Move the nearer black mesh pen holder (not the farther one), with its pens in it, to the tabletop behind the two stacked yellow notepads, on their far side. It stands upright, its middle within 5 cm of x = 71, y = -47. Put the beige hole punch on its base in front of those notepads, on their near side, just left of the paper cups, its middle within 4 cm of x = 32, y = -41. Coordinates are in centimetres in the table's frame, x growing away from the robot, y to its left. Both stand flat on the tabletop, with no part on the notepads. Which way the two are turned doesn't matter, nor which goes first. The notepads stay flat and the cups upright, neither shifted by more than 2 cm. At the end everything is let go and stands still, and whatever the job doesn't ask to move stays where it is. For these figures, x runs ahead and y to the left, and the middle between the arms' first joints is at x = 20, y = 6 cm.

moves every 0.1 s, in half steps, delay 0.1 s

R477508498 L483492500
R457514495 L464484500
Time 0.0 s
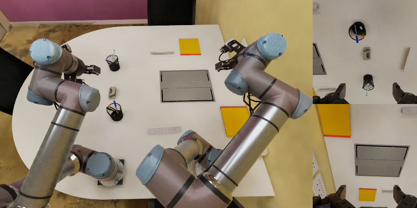C559 R584654388499586551400501497088 L418655385500587549400500500087

R418528491498492499500 L439472499
R388538487496486499500 L420462498
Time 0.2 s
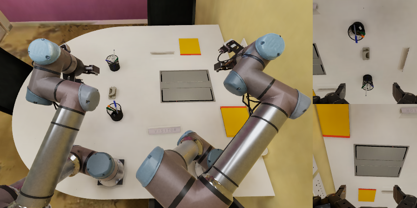C559 R581655388499586551400500497088 L415655385500587549400500500087

R352550484492472499493 L406456500
R328558480490460498493 L398452499
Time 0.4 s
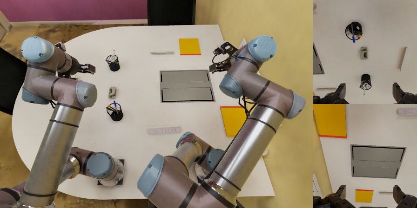C559 R573657387497587550400501493088 L410652385500587549400500500087

R310564477484442496485 L403454498
R300566476481430495485 L409458499
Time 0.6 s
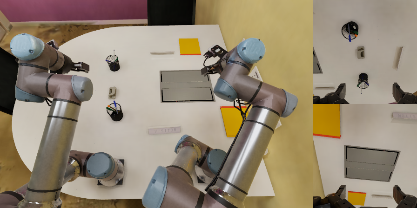C559 R563661386493588547401501484081 L404649385500587549400500500087

R296570475479420492484 L422464497
R294570474477414492485 L435470497
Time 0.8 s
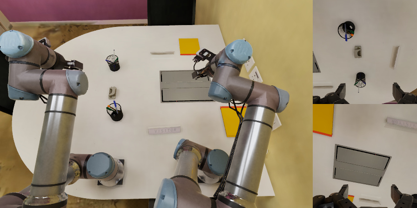C559 R551665385487590542405501469074 L399647385500587549400500500087

R295570472479412488485 L456480499
R293570471480410486486 L472486500
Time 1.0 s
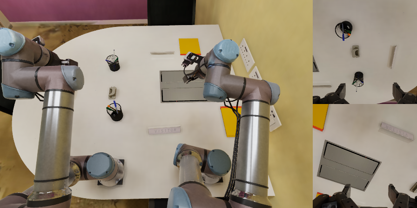C559 R538669383482592534412500452066 L395646384500587549400500500087

R293568471480410484485 L485492501
R293570473481410482486 L493496502
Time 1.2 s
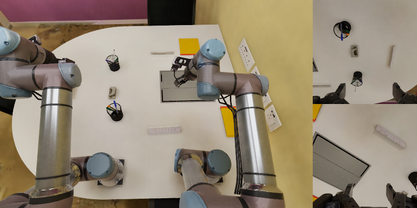C559 R526674382479594527422500437059 L393645384500587549400500500087

R294570474483410481484 L497498501
R294570474486408480485
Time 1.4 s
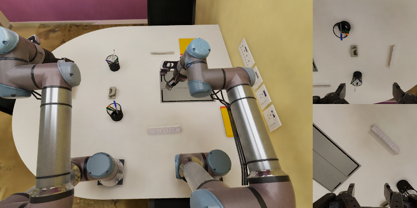C559 R514678380478596519436500423052 L393645384500587549400500500087

R294570474489408479484
R294570474489408477485
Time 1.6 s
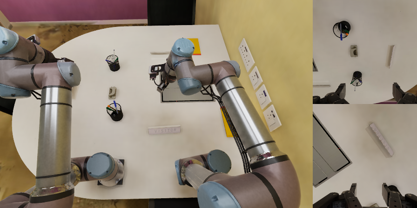C559 R502682379479597512451500413044 L393645384500587549400500500087

R294574474492408476491
R296576475494408475492
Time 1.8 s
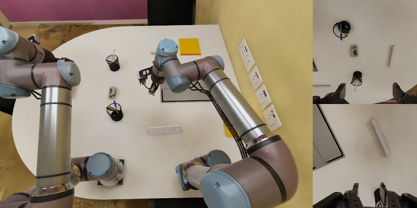C559 R490686377482598506469500405037 L393645384500587549400500500087

R296580475496410475500
R298584475499410474500
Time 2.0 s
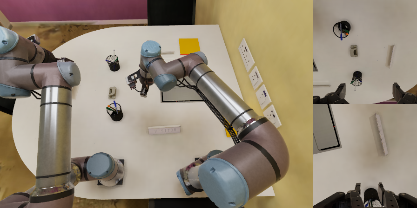C559 R478691376487599501488500401036 L393645384500587549400500500087

R303590475502416477500
R305598475503422480500
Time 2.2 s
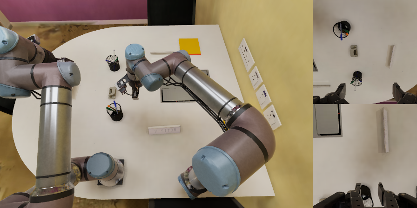C559 R466696375492600499506500400035 L393645384500587549400500500087

R318604478504438484500
R331608479503450486500
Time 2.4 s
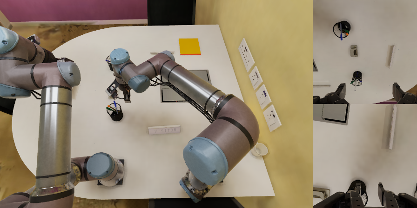C559 R454702373496600499522500402035 L393645384500587549400500500087

R358608482503466491500
R380608486502478494500
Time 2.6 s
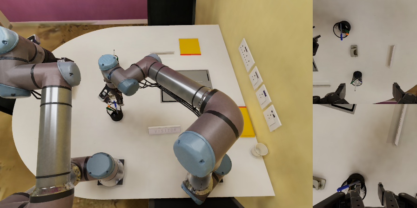C559 R444708372499600499531500405035 L393645385500587549400500500087

R412602489501488496500
R439594493501494498500
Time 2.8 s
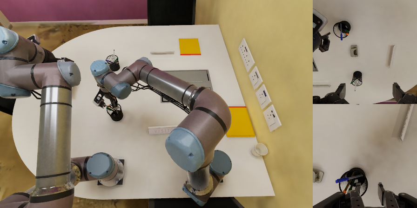C559 R438714371500600500535500406035 L393645385500587549400500500087

R463570495
R478546496
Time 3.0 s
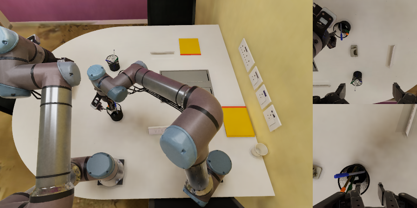C559 R434720371500600500536500407035 L393645384500587549400500500087

R490528498
R494514498
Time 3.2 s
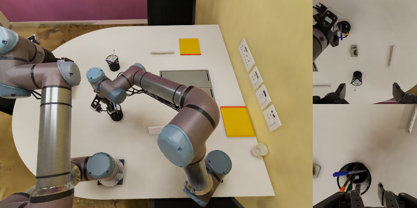C559 R433722371500600500536500407035 L393645384500587549400500500087

R496508499
R498504499
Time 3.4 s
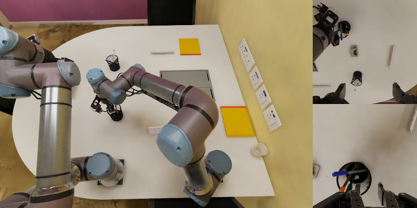C559 R433723371501600500536500407035 L393645384500587549400500500087

hold
hold
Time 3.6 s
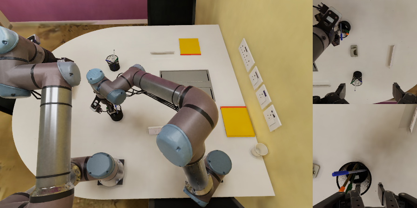C559 R433723371501600500536500407035 L393645384500587549400500500087

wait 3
R503518497
R504536495
R505562493
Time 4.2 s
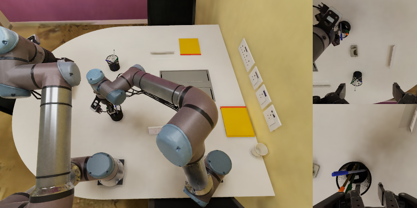C559 R433724371501600500536500407035 L393645384500587549400500500087

R505580491
R505586493
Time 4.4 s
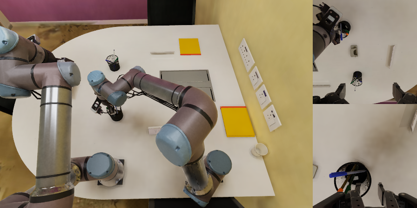C559 R433728370501600500536500407035 L393645384500587549400500500087

R504588495
R503578497
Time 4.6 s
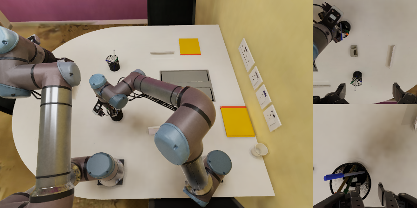C559 R434733370501600500536500407035 L393645384500587549400500500087

R501570498
R501556498
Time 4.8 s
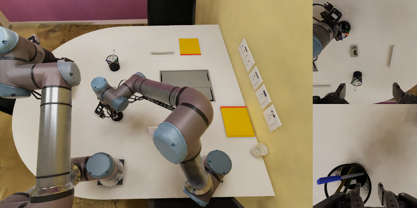C559 R434738370501600500536500407035 L393645384500587549400500500087

R500544500
R500530500
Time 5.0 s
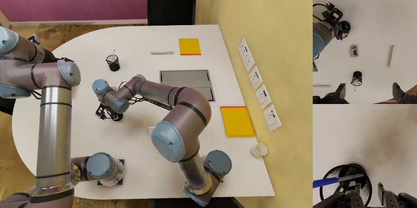C559 R434741370501600500536500407035 L393645384500587549400500500087

R500518500
R500510500500500500465
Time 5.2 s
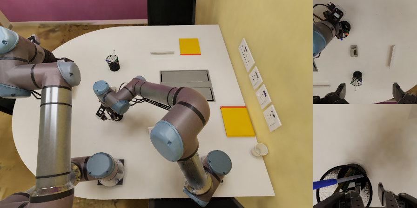C559 R434743370501600500536500407035 L393645384500587549400500500087

R500506500500500500465
R500502500500500500465
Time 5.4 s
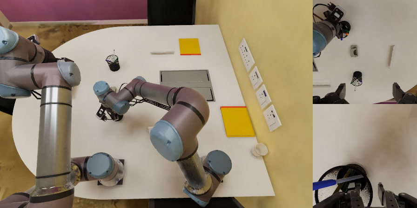C559 R434744370501600500536500407035 L393645384500587549400500500087

hold
R500498500500500500479
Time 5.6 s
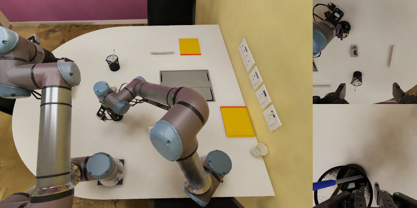C559 R434744370501600500536500407007 L393645384500587549400500500087

R500498500500500500493
R500498500500500500494
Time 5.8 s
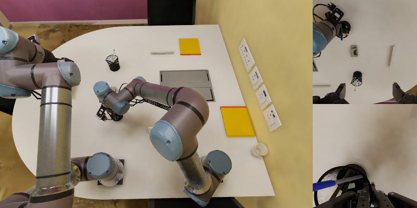C559 R434744370501600500536500407006 L393645384500587549400500500087

R500498500500500500494
R500482500
R501464498
R501440498
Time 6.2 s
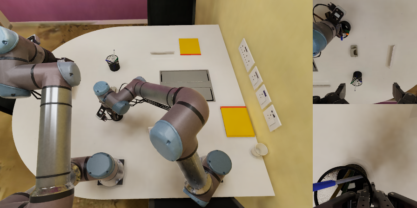C559 R434744370501600500536500407006 L393645384500587549400500500087

R500420500
R497410501
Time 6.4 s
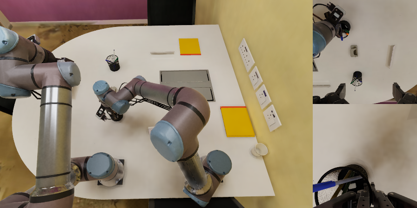C559 R434740370501600500536499407006 L393645384500587549400500500087

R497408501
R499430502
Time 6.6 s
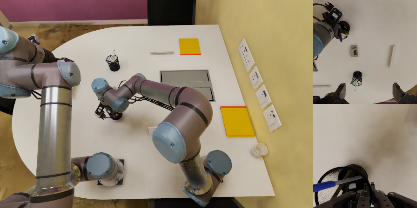C559 R434735370501600500536499407006 L393645384500587549400500500087

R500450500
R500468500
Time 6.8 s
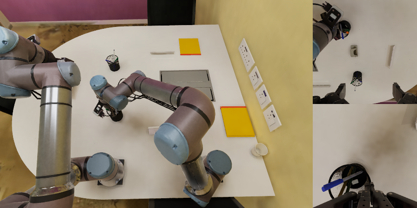C559 R434731370501600500536500407000 L393645384500587549400500500087

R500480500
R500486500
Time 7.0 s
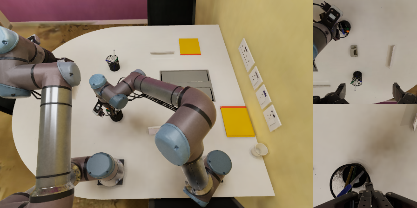C559 R434730370501600500536500407000 L393645384500587549400500500087

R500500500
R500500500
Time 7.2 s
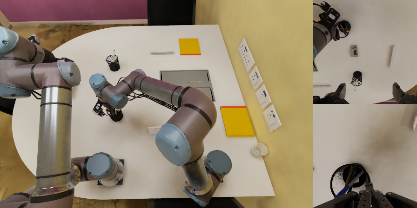C559 R434729370501600500536500407000 L393645384500587549400500500087

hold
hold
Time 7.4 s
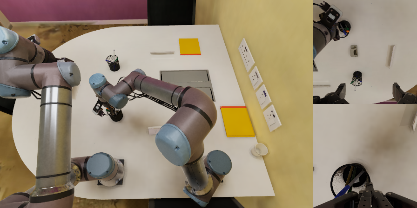C559 R434729370501600500536500407000 L393645384500587549400500500087

R500502500500500500535
R500502500500500500535
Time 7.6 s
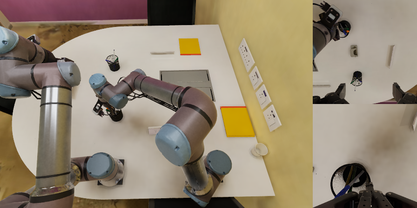C559 R434730370501600500536500407000 L393645384500587549400500500087

R500502500500500500535
R500502500500500500535
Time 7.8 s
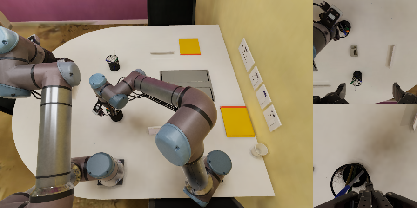C559 R434730370501600500536500407014 L393645384500587549400500500087

R498520499500500500521
R499538497500500500507
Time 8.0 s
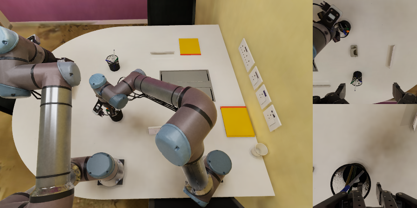C559 R434730370500600500536500407035 L393645384500587549400500500087

R497558497
R498572495
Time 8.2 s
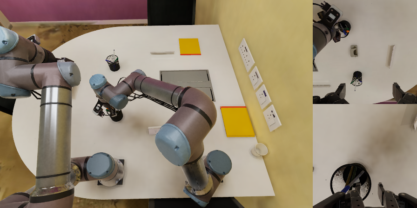C559 R434732370500600500536500407035 L393645384500587549400500500087

R497572497
R499568497
